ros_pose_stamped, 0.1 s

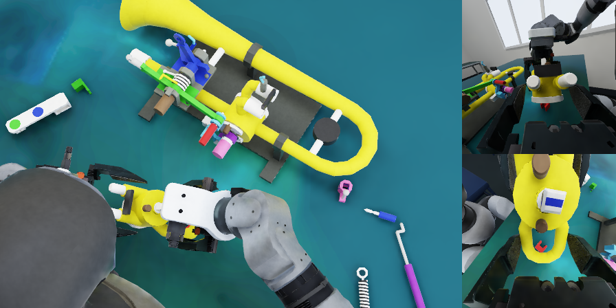R 185 -12 100, -8 71 -70, 96 23 12, 67. L 163 40 144, 24 -97 -2, -96 -23 -14, 67. Camera 6 -175 949, 33 14 -93, 40 -92 0
right_pose: {position: {x: 0.1849, y: -0.0117, z: 0.1003}, orientation: {x: -0.551, y: -0.738, z: -0.282, w: 0.268}}
right_gripper: {position: 0.0669}
left_pose: {position: {x: 0.1633, y: 0.0401, z: 0.1440}, orientation: {x: 0.531, y: -0.479, z: 0.578, w: 0.393}}
left_gripper: {position: 0.0667}

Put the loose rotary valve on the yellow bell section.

right_pose: {position: {x: 0.1849, y: -0.0117, z: 0.1001}, orientation: {x: -0.551, y: -0.738, z: -0.282, w: 0.267}}
right_gripper: {position: 0.0478}
left_pose: {position: {x: 0.1645, y: 0.0355, z: 0.1435}, orientation: {x: 0.526, y: -0.466, z: 0.588, w: 0.401}}
left_gripper: {position: 0.0664}
